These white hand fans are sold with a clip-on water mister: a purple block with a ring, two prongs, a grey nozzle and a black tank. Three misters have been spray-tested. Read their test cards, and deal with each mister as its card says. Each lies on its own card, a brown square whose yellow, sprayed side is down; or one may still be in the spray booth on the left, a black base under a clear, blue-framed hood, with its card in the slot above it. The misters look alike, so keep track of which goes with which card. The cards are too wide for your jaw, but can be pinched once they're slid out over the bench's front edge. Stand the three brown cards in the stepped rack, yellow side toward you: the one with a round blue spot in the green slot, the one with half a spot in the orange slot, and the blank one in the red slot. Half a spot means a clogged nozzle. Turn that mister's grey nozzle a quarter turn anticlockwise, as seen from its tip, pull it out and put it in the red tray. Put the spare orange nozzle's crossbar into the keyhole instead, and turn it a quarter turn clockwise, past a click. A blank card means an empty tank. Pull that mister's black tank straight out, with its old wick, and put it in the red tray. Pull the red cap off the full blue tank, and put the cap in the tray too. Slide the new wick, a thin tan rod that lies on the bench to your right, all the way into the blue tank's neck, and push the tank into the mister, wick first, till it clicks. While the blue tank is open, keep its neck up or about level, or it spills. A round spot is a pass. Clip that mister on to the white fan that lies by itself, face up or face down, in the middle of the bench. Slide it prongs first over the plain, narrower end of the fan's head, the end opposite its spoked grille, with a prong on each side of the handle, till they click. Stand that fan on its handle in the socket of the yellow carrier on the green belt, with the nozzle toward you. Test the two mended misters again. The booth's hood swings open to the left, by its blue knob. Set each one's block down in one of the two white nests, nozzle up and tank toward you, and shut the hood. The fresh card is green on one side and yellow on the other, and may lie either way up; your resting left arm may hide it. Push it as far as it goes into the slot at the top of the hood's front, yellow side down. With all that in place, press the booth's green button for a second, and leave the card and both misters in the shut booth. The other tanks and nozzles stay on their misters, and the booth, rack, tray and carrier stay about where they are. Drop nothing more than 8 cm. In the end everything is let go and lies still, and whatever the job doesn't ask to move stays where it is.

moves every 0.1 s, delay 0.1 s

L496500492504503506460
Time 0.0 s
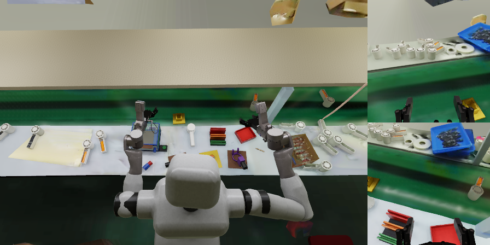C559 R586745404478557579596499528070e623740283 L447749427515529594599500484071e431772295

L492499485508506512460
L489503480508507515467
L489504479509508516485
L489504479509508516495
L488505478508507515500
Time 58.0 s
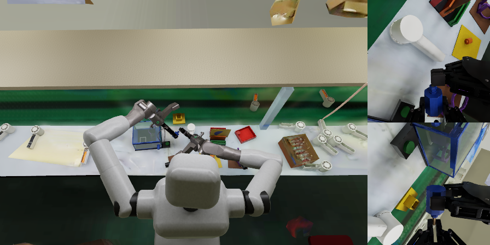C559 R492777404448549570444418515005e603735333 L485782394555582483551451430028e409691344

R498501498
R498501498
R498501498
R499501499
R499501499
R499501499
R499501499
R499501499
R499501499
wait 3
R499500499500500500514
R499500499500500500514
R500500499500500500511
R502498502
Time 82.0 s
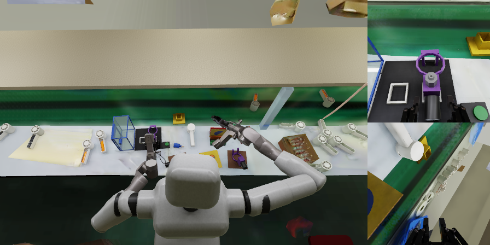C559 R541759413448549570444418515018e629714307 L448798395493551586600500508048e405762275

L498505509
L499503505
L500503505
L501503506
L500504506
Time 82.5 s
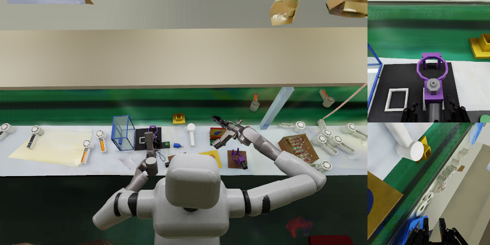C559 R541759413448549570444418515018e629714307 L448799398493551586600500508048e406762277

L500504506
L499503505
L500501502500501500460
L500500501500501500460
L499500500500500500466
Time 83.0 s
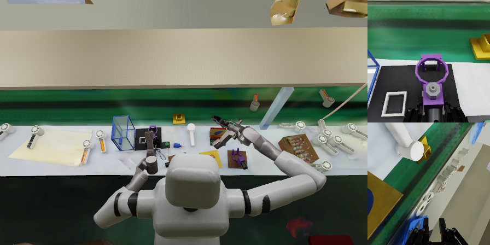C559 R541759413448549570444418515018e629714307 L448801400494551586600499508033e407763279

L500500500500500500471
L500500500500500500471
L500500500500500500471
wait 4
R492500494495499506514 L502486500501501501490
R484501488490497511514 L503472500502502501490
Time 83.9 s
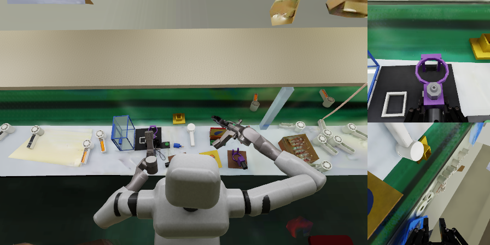C559 R541759413447549569446418517021e629714307 L448800400494551586600500507030e406763279

R481501486489496513509 L513470502507507504490
R482501486488497513500 L519477502511512507490
R482502486488497513500 L525486499510514508490
R482501486489497513500 L523486499510514508490
R482502485488496513500 L524485500511514508490
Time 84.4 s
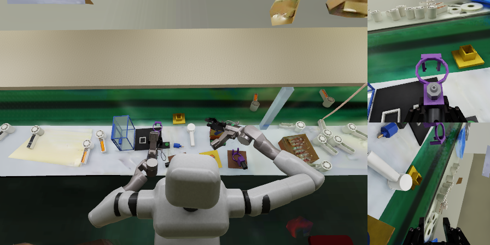C559 R530759405431546556465411531032e628716309 L456789400505538593599510491030e401759280

R482502485488496513500 L523486500511513509490
R482502487489497513500 L524488500510513508490
R481502486488497513500 L523487500511514508490
R481503485488496513500 L522486500511514509490
R482504484488496513500 L522487500511513509490
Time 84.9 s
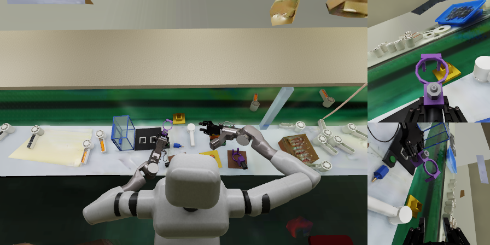C559 R519759397416536540487414549032e626719311 L470781400527518595590531469030e396754283

R482504484487497513500 L523486500511513508490
R482504485488497513500 L523487500510514508490
R481504485488496513500 L522486501511514509490
R481505484487496513500 L521485501512513509490
R479505490491497509500 L520486501511512508490
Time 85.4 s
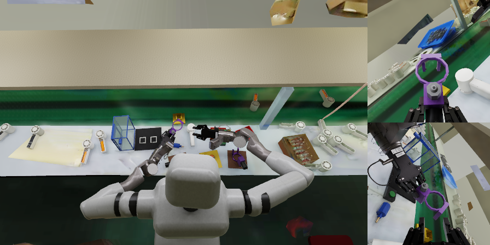C559 R510759391407522529502424565032e624724314 L481774399546506589576549457030e393752288

R479506496495499505500 L518488501509511507490
R483504499497499503500e490515505 L513491501506508505490
R487505500e492513504 L505495501503503502490
R489504503 L501498501
R490503502
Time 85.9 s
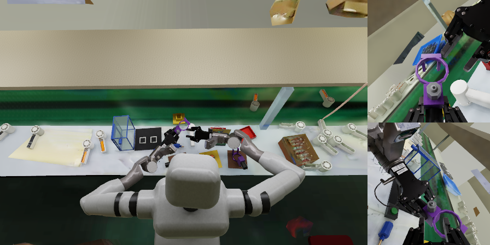C559 R501761389405517525506429570032e619730317 L488770399557500582565560454030e393751291

R492502502
R493502502
R494502503
R494502503
R494502502
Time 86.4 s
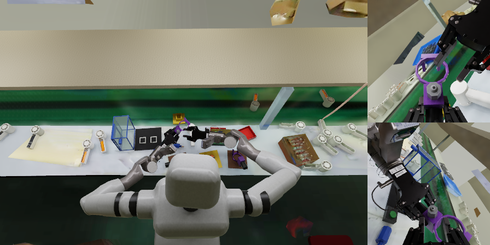C559 R497762390405516525506429570032e617732319 L488770399557500582565560454030e393751292

R496501501
hold
hold
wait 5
R494503502
R489504504
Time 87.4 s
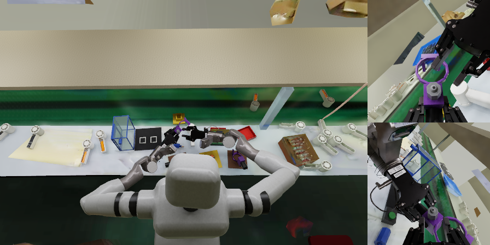C559 R496762391405517526506429570032e616733321 L488770399557500582565560454030e393751292

R488503504
R493501503
R495501501
R494502501
R493502501
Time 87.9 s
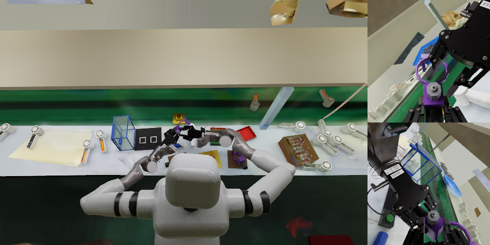C559 R491763392405517526506429570032e612735323 L488770399557500582565560454030e393751292

R493501502
R493501502
R493501501
R496500500500500499468
R499500500500500499468
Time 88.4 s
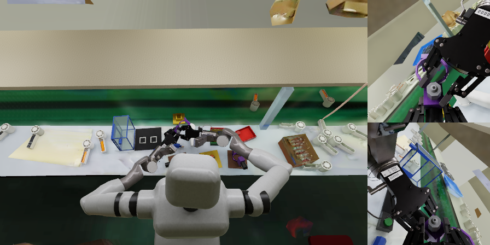C559 R488764393405517526506429570026e610736325 L488770399557500582565560454030e393751292

R500500499500500500481
R501501499500500500482
R501501499500499500482
hold
hold
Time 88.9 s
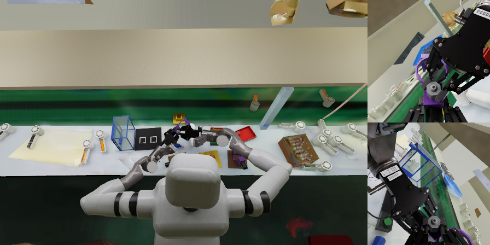C559 R488764393405517525506428570019e610736325 L488770399557500582565560454030e393751292

hold
hold
R500500500500498498490 L500500500500502502490
R500500499501497496490 L500500500499504504490
R500499500502494494490 L499499500499507507490
R500500500502491491490 L499499501498508509490
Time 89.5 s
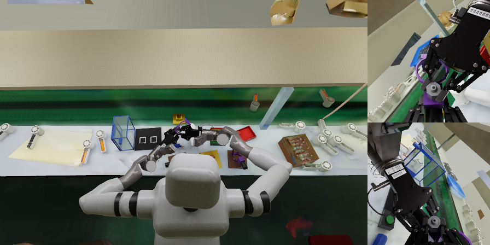C559 R488764393405521522500428570019e610734326 L488770399561503579560562451030e391749292

R499498502503490490490 L498497502498509510490
R499497501503490490490 L498496502498510510490
R499497501503490490490 L498495502499510510490
R499497501503490490490 L498496502499510510490
R499497501503490490490 L498496502498510511490
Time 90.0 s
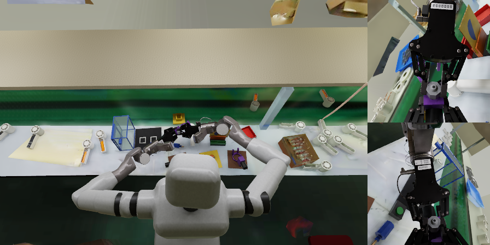C559 R489765392409541504471429564019e606728334 L488771399573520565535570438030e386741297

R499498502503490490490 L498497502498510511490
R499498502503490490490 L498496503499510510490
R499498502503490490490 L498497503499510510490
R499498502503490490490 L498497503498510511490
R499498502503490489490 L498497502498510511490
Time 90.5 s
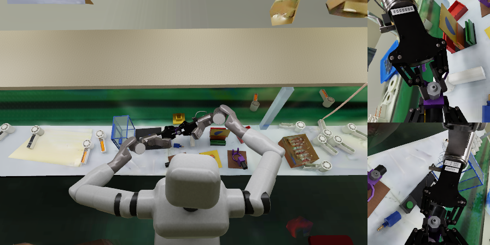C559 R489765392418556490449434555019e599723342 L488770399578536550511572431030e385736302

R499498503503491491490 L499497503499509509490
R499498503503492492490 L499498503499507507490
R500499502501496496490 L500499502499504504490
hold
hold
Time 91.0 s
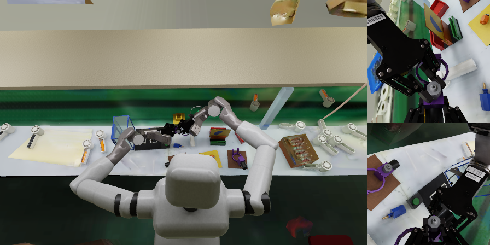C559 R488764393427566482434440545019e592718347 L488769399579547540493571430030e386734307

hold
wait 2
R500499498
R501496495
R501494494
R501493494
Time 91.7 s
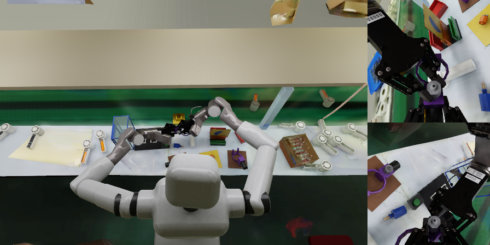C559 R489764391427566482434440546019e593718347 L488770399579547539493571430030e386734308

R500495496
R499496499e502493501
R499497501e501494501
hold
hold
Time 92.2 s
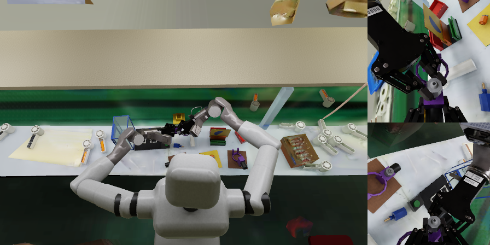C559 R489763390427566482434440546020e596716346 L488770399579547540493571430030e386734308

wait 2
R510487499
R521476498
R529479502498507500490
R531488504495513501490
R534496504493516502490
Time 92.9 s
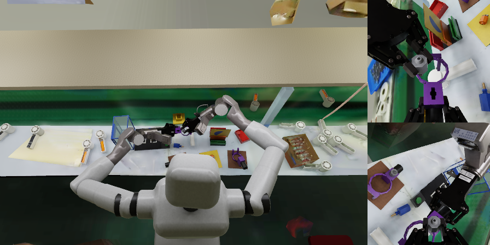C559 R497756390426565484437441551020e602714342 L488770399579547540493571430030e386734308

R535499504491517502490
R536501504491517502490
R536500505492517502490
R523500502495510501490
R523500502495510501490
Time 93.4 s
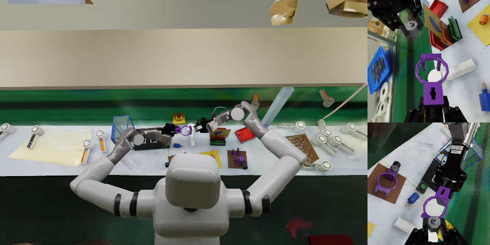C559 R515755392421561498458448574020e616713330 L488770399579547540493571430030e386734308

R529500503493513502490
R528501504495511501490
R527501504495510501490
R531499504494512502490
R533500505494512501490
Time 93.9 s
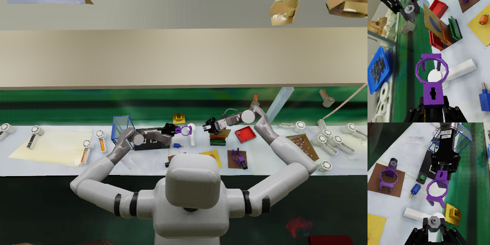C559 R528755393420559507475455586020e623712320 L488770399579547540493571430030e386734308

R532501504494511501490
R534500504494512501490
R535501504494512501490
R535501504495512501490
R536502505494513501490
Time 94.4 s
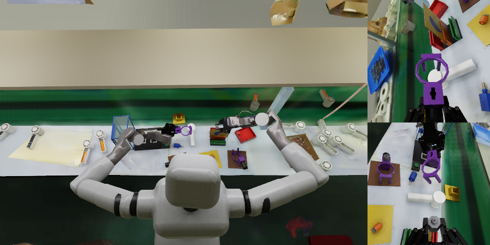C559 R546755395421558518495464593020e629709309 L488770399579547540493571430030e386734308

R535502505494512501490
R534506505494512501490
R535510504493513501490
R532511504494512501490
R530515503494512501490
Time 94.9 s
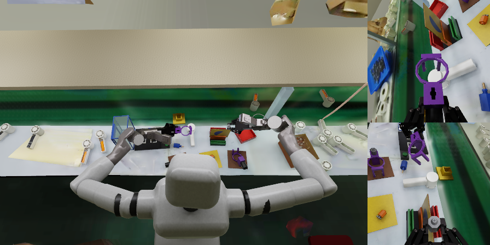C559 R563757397424559529516474595020e632707300 L488770399579547540493571430030e386734308

R530520503494512501490
R528521502494511501490
R526524502494511501490
R525528502494511501490
R525530501493511501490
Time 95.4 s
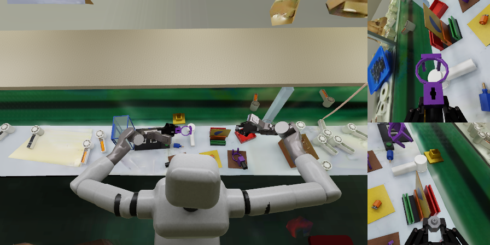C559 R577766399430560538536483592020e633707296 L488770399579547540493571430030e386734308

R523531501493511501490
R522533502494511501490
R521534501494510501490
R513524499495506501490
R513523500496507501490
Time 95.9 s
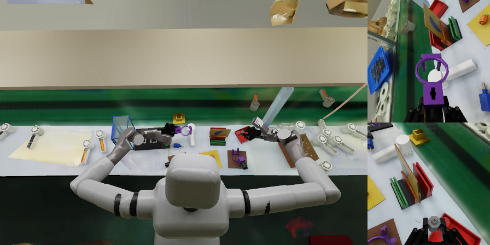C559 R588781400436562545553493585020e633708296 L488770399579547540493571430030e386734308

R515526502496508501490
R515529499495508500490
R511523500496507501490
R506513499497503501490
R502512499
